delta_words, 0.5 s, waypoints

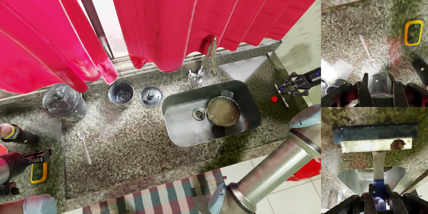R 631 811 414, -76 62 -19, 21 -4 -98, 25. L -440 668 83, 4 92 39, -100 7 -6, 42. Camera 919, 0 93 37, 100 0 0

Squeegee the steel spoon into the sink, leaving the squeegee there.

R left 32 up 1 near 7 tipleft 1 close 25 L right 0 tipaway 0 open 1
